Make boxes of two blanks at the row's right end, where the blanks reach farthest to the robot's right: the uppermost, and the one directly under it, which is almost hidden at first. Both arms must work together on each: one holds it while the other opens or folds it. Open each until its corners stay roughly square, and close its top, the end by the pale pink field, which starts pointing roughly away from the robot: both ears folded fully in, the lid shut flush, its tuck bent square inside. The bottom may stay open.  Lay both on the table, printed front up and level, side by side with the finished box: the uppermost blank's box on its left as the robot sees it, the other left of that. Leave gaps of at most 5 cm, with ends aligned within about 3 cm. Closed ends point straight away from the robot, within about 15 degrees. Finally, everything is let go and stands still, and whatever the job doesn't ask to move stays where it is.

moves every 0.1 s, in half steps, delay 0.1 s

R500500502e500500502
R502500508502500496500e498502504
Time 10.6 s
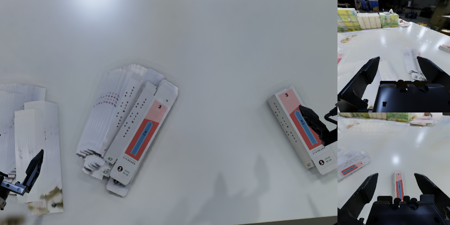C575 R571678307464562570591506541082e585674244 L437679287535528589593495464082e432691213

R501502520506500492500e496506510
R503502532513500487500e493510516
R502500544515500481500e491512520
R500498554519500475500e487512525
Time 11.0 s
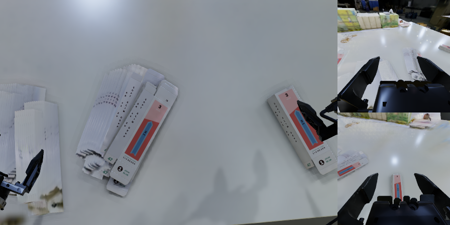C575 R571678311466560572591500542082e584675246 L437679287535528589593495464082e432691213

R495494564523498469500e483512531
R485490569528494463500e480516535
R473480577534492457500e474514541
R456468582540488454500e470512545
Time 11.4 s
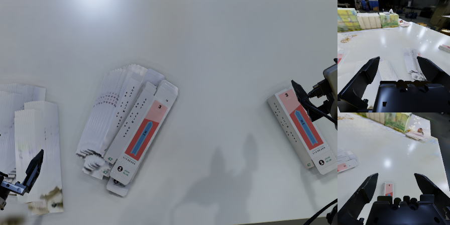C575 R568677322474554580588479543082e581677252 L437679287535528589593495464082e432691213

R434456583546484448500e466508549
R410440580553478442500e460504552
R379426571559472439500e454500554
R349410555567466435500e447494556
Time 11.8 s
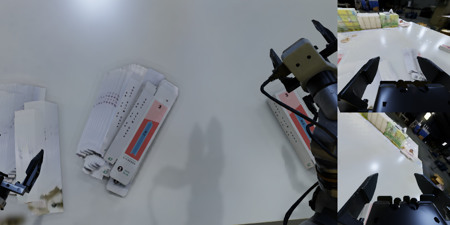C575 R555669336477537590571443541082e575678260 L437679287535528589593495464082e432691213

R316400532575460433500e442488553
R284394500583452432500e438482551
R253398461591442430500e432476549
R231412416597434428500e428470545
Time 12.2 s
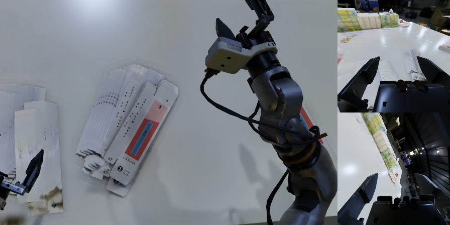C575 R522652341461506592534408521082e564676270 L437679287535528589593495464082e432691213

R220436367601428426500e422466539
R314468398568452449500e447476524
R322496370570448449500e447474520
R312522325583434442500e439466517
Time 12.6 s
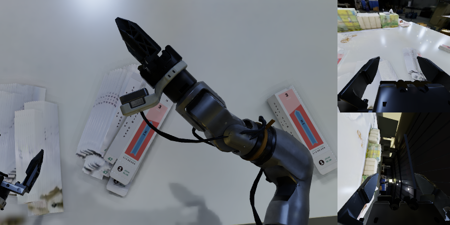C575 R481642323428485568498403477082e553671276 L437679287535528589593495464082e432691213

R348522353566444453500e447470514
R365564336568440447500e448470508
R374606308579430437500e438462503
R376662264600410418500e418452500
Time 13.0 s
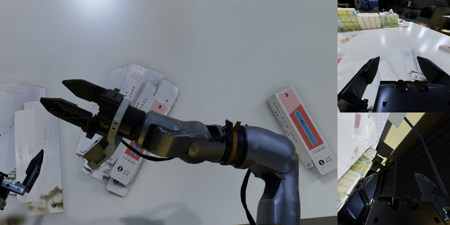C575 R454649295405491530487424436082e544666278 L437679287535528589593495464082e432691213

R435630349569442443500e448470498
R473656377567444439500e450472492
R505684390575438429500e444466488
R539732394594424408500e429458479
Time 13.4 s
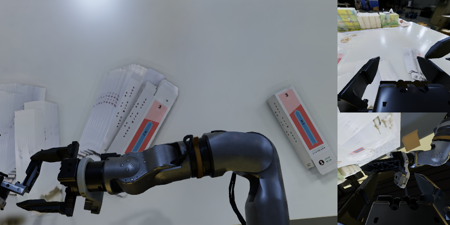C575 R442672268403522497496467406082e534659278 L436680286534530589594494466082e432691213

R546694406557438422500e447478484 L510482504508506502500
R588726416552436402500e443488479 L514462507518508505500
R586694418524450415500e457504486 L516444511526512507500
R582678420509458424500e464516490 L515436515532512509500
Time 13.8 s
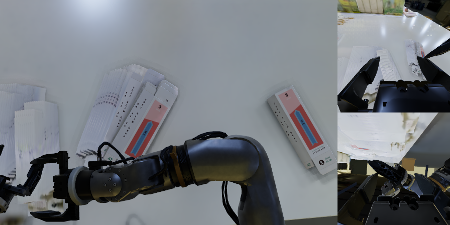C575 R442685267411546500508515402082e528651275 L435689284532541585595485472081e432691212

R617718439520458405500e454526488 L513428517534510509500
R500500500500500500500 L513398531549514518500
R500500500500500500500 L515410523543514514500
R507504480484498497500 L517428513536514512500
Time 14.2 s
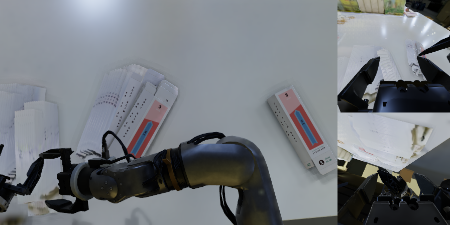C575 R445690273417554509509530405082e526648274 L436686285534537587594488469081e432692213

R498512464492488492500 L500476506512500505500
R486480495
R486476505 L498504500
R490484500e492484492 L498504498
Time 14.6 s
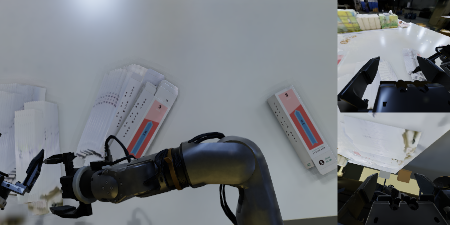C575 R446692269419559503514524404082e526649274 L437679287536527589593496464081e432691214

R492490498e494486494
R494492498
R494492500
R494490500
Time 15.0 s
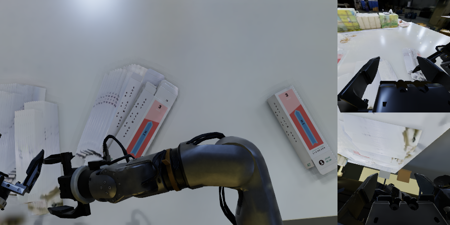C575 R446692269419559502515523404082e526647273 L437679287536528589593495464081e432691214

R494492500
R496494498
R498496498
R498496498
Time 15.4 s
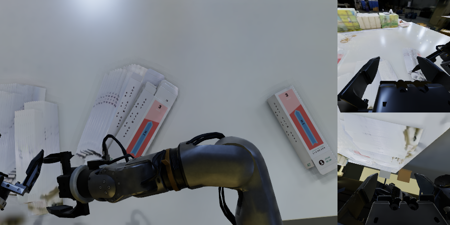C575 R445691269419559503514524404082e526647273 L437679287536528589593495464081e432691214

R517508519490506494500
R536520540483512487500
R546526550481516483500
R556534555475520483500
R562532553471522485500
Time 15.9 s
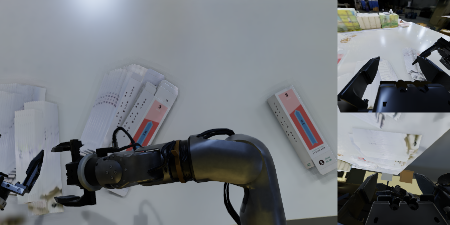C575 R450693274422563502509514401082e529647274 L437679287536528589593495464081e432691214

R550524540476518489500
R547518532474518491500
R551516530466520494500
R556510537460526498500
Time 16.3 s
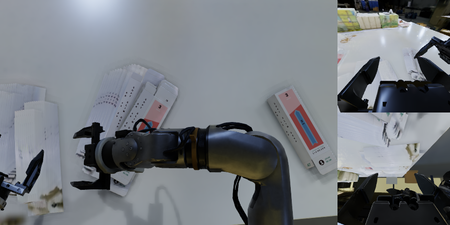C575 R458695282425566501498499400082e535648276 L437679287536528589593495464081e432691214

R553504530458524502500
R543496522460522506500
R539490518459522512500
R529482513461520516500
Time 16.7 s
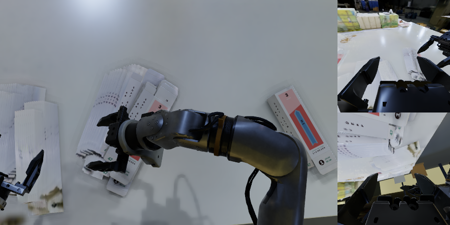C575 R466695287424565498484478404082e543650277 L437679287536528589593495464081e432691214

R524478509461520520500
R518474505463518522500
R516470507463518526500
R510464502465516528500
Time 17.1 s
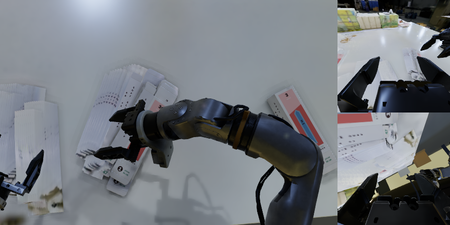C575 R471691291415553496475453415082e551654276 L437679287536528589593495464081e432691214

R508462502467516531500
R506460502467516531500
R504458504469516533500
R502456504469516533500
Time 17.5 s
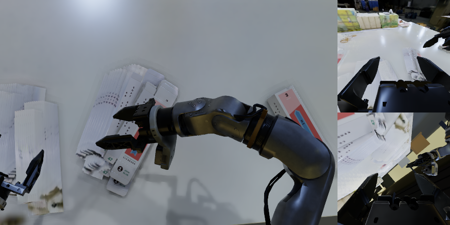C575 R473685293407537498476434429082e556657275 L437679287536528589593495464081e432691214

R504456506468516535500
R504456506468514535500
R504456506468514535500
R506462508468514535500
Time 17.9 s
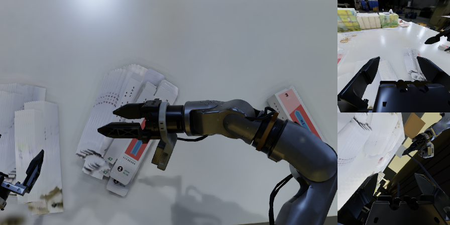C575 R474679296402518504483418445082e560661274 L437679287536528589593495464081e432691214

R508468508466514535500
R512480511465512532500
R514486511463510530500
R517494513461508528500
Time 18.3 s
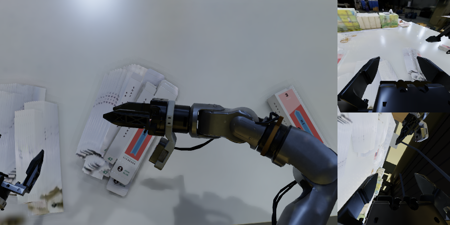C575 R475675299401503511493408461082e563665273 L437679287536528589593495464081e432691214

R519498513461508526500
R519504513459508526500
R521506513459508526500
R519506513459506526500
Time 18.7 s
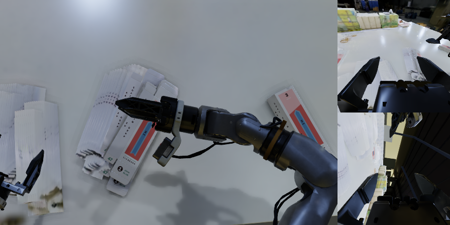C575 R480676303403490520507401485082e565670271 L437679287536528589593495464081e432691214

R520506511459506526500
R520508511457506528500e507534486
R520510511457506528500e507536486
R519508513459504528500
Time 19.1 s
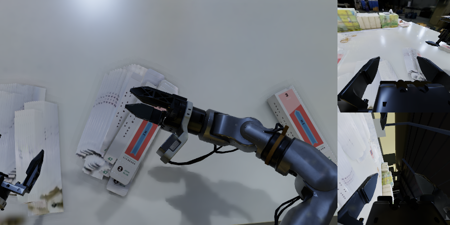C575 R484678307406482531521403509082e566675269 L437679287536528589593495464081e432691214

R519508513459504526500
R522510511459504526500
R522510511459504528500
R520510511459504528500
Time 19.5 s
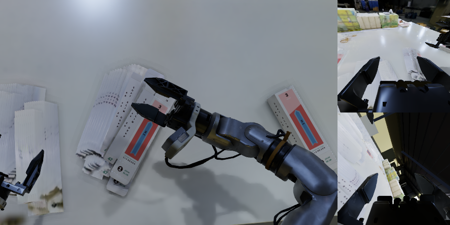C575 R488681310411479539533410527082e567680267 L437679287536528589593495464081e432691214

R520510511457504528500
R520510511457504528500
R520512511457504528500
R519514513459504528500
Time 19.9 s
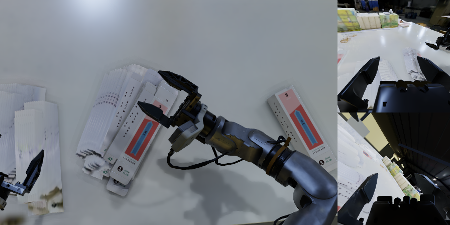C575 R493684314417477551549426547082e568683265 L437679287536528589593495464081e432691214

R519514513459504528500
R519512513459504528500
R520512511457506528500
R520512511457506528500 L506500504509504512500
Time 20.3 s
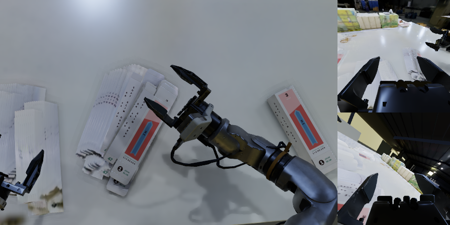C575 R497688318422479560560444558082e568686263 L437679287536528589593495464082e432691214

R518514511457504528500e505518482 L512500507517508527500
R519516513459504528500e505518482 L518502509524510537492
R519512513459506528500 L522500509526512541492
R518510511461506526500 L522500509526512541491
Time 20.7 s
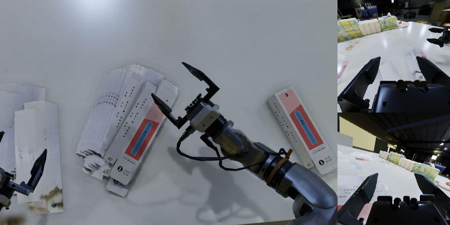C575 R502692322430485570571473565082e569688260 L439679287535524590591511461077e434693212

R516514509459506526500 L522498509526512541495
R514516509459506526500 L522500509526512541493
R512516507457506526500 L522500509526512541495
R510518504457508524500 L524502509524512543493
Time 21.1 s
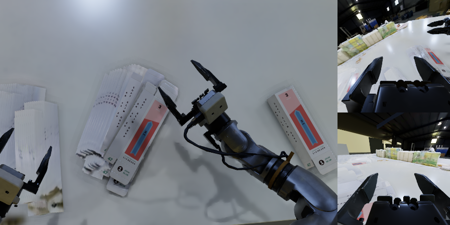C575 R506695325436494577577499564082e570689259 L443680289537518591583538459067e436697211

R508518502457510524500 L524502509524512541495
R504520500459514522500 L524502509524512541493
R502520498459514520500 L524502509526512541495
R496520494459516518500 L524502509526512541493
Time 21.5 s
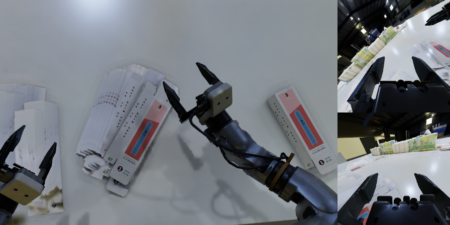C575 R509699327443506582581523554082e570689259 L446680290538514591569562462058e439699211

R492522490457516516500e492512498 L524502507526514541495
R487520485457516514500e488514501 L524500507524514539493
R483518483459518512500 L524502507524512539495
R479518479460520508500 L524502507524512539493
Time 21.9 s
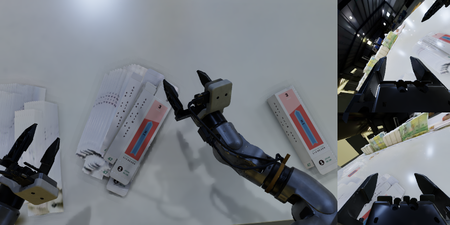C575 R509704327453523585584541535082e569690259 L449681292542510590549581468050e440701212

R473518477462520506500 L524502509526512539495
R469518471462522502500 L524502509526514539493
R467520467462522498500 L524504507526514539495
R464520464462524496500 L524502507526512539493
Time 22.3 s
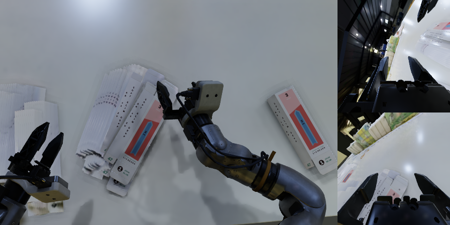C575 R506708324465543583587548512082e563692262 L452682293546507589527594479041e440703215

R464522464462524494500 L526502505526512539495
R466522464464522494500 L524502505524512537493
R475522471470520495500e442516507 L522502505521512531495
R479518475476516495500e450516500 L518502505517510525500
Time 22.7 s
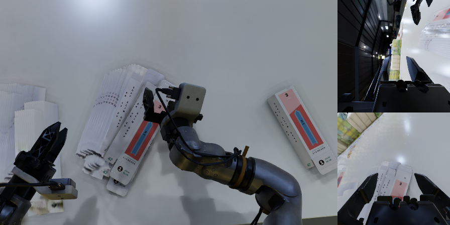C575 R500711319478561576588545489082e553693266 L456682294550505587504600492033e440704218

R487508483486510497500 L514500503509506516500
R494502490492510496500 L512500501507506512495
R488500489492508498500 L512496501509506512495
R481500487492508500500 L514496503511506515500
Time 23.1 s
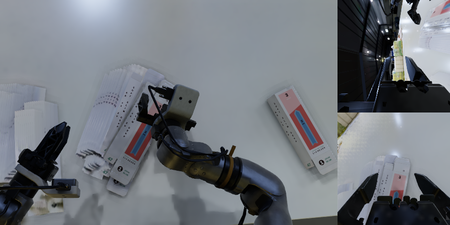C575 R498714316486571570588541476082e547695266 L457683295552505585493600498028e440704220

R483502485490508500500 L512496503511506515500
R485504485490508500500 L512498503509506512500
R483502485490504500500 L510498500510506510500
R486500489e480508493 L508496500506504506500
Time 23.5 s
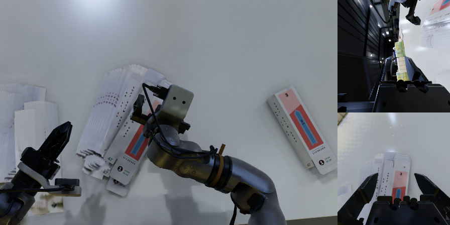C575 R497715315491575566587538469082e543694267 L458683295554505584486599503027e440704222

R490498492e488508493 L506496500
R492496494 L506494500
R496492498 L506494500
R494494498 L506494498
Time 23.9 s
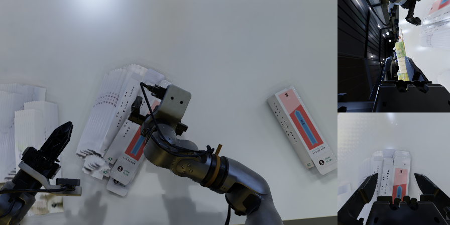C575 R496716314492578563587536466082e540695266 L459684295554505584483598505027e440704222

R492494496 L504494498
R492496496 L504496498
R494498496
hold
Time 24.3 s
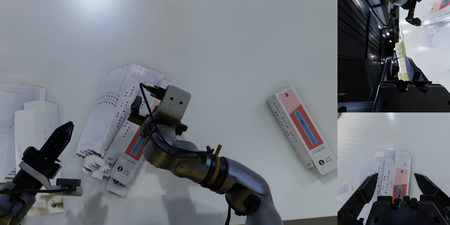C575 R496715314492576564587537467082e540695266 L459683295555505584483598506027e440704223

hold
hold
hold
R498506500502506500500
R496512500502508502500
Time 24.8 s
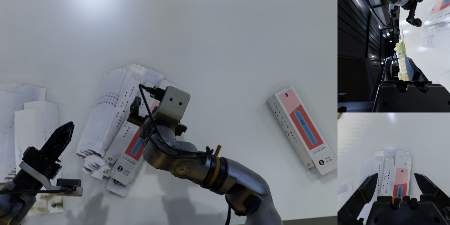C575 R495715314491576564587537467082e540695266 L459683295555504583483598506027e440704223

R498514500502510502500
R500514500504512500500
R496514500504512500500
R496516500504512500500
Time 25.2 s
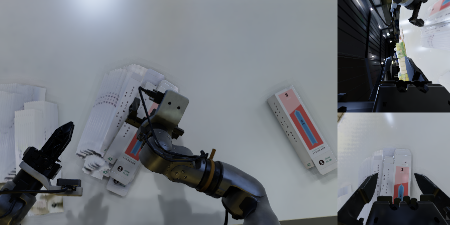C575 R494717313494575566584539463082e539697265 L459683295555504583483598506027e440704223

R500512502502508500500
R502506502
hold
hold
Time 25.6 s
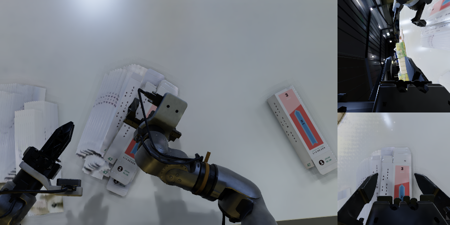C575 R494719313497574567583540460082e537698264 L459683295555504583483598506027e440704223

hold
R498506502
R496512502
R498512502498502500500
R496512502
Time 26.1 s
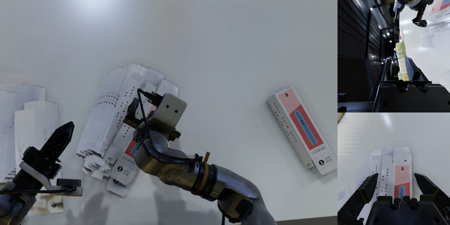C575 R494720313497574567583539460082e537698264 L459683295555504583483598506027e440704223

R496512502498502500500
R496508502
R498504500
hold
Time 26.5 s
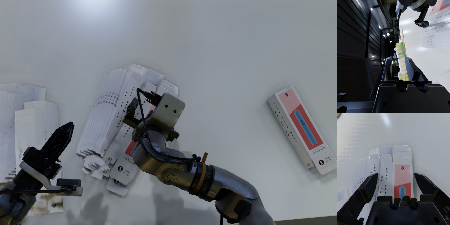C575 R493721314498575566582539458082e536698263 L459683295555504583483598506027e440704223

hold
hold
R498500500500500500494
R500500500500500500494
R500500500500500500488
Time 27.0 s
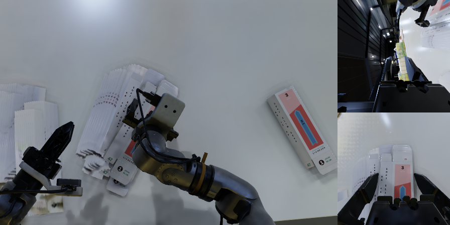C575 R493722314498575566582539458078e536698263 L459683295555504583483598506027e440704223

R500500500500500500488
R500500500500500500489
R500500500500500500494
R500500500500500500494
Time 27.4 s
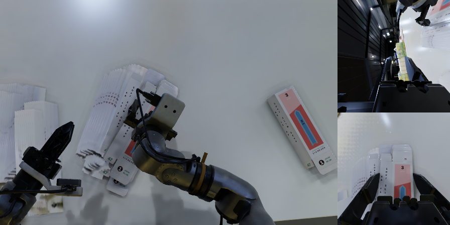C575 R493722314498575566582539458074e536698263 L459683295555504583483598506027e440704223

R502492500500500500494
R506484498500500500504
R518468505506486496500
R525456513512470495500
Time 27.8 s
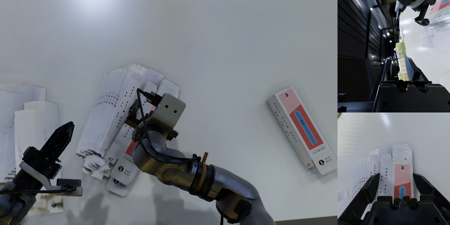C575 R494720314498575566583539459074e537697264 L459683295555504583483598506027e440704223

R523454513512460491500
R510454504511456488500
R504458500509454486500
R508462500509456484500
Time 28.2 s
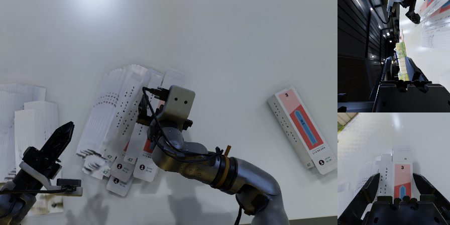C575 R499713316489569571592534481074e546694267 L459683295555504583483598506027e440704223

R508466498509456484500e536482506
R506466498509458484500e530484503
R508464500509458484500
R514464503509460482500
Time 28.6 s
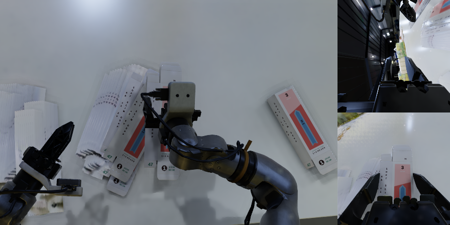C575 R501707317478566572597524507074e553690268 L459683295555504583483598506027e440704223

R510462500509458484500
R510464498509458484500
R510464498509460484500e520476503 L528498511
R510466498509460484500e514478503 L555496522
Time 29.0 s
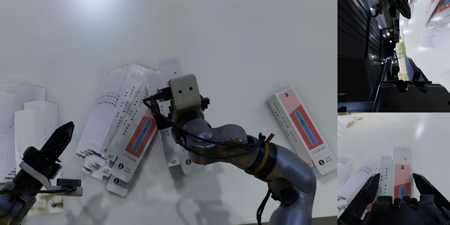C575 R503701317469565569594511532074e559684270 L460683295555504583483598506027e441705223

R508474500504472492500 L549500522
R518474505507476488500 L553502522
R514468507509472488500 L561504527
R514472509508478490500 L551502520
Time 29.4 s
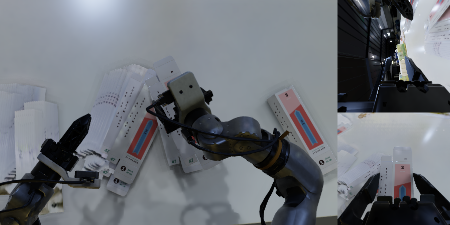C575 R503698316459565564586503551074e561680271 L469682299555503583484598507027e444707227

R514474507506476490500e504484504 L553504522
R514470505509472488500e504482504 L563504527
R516470509508480490500 L553500522
R518472509508482490500 L551504520
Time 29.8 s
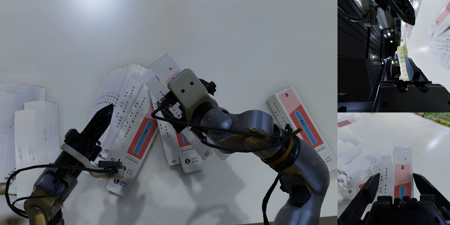C575 R505694316454565560575494565074e562676271 L479681303555503583484598507027e449710233

R514474507506480490500 L549504518
R518470509508480490500 L553500520
R514480509504488494500 L535504514
R512486507504490496500 L530504511
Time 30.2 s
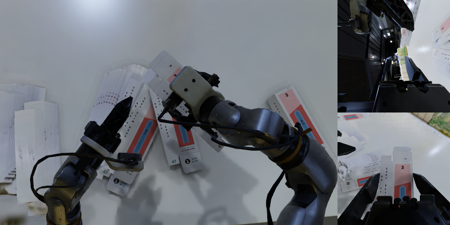C575 R506691316450566556566487574074e564672271 L487681307555503583484598507027e453712238

R508484504504490496500 L528502509
R512480509506492496500 L530498511
R506480506504492498500 L526500509
R506484506504494498500 L522500509
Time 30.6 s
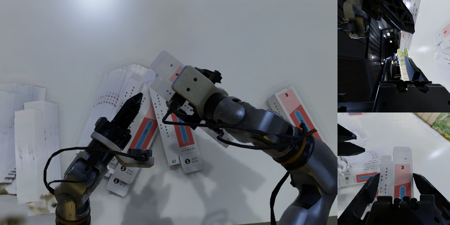C575 R507690316449567553560484578074e565670271 L491681308555504583483598506027e456712240

R506484506504494498500 L520502507
R508484506504496498500e510478494 L520502507
R508484506504496500500 L520500507
R506486506 L516500507
